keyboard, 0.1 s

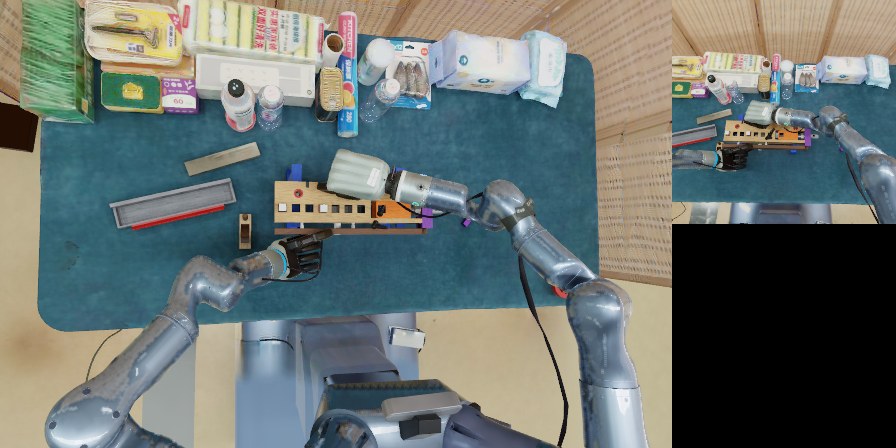R 157 792 97, -22 90 -37, -96 -14 25, 0, tips -13 101 103, -34 106 135, -40 78 98, -55 78 85, -68 79 71. L 144 805 15, 86 2 50, -2 100 0, 34, tips -6 96 119, 12 123 147, 17 79 86, 33 80 75, 51 81 70. Camera 948, 20 98 4, 98 -20 0

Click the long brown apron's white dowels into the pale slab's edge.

L> x34
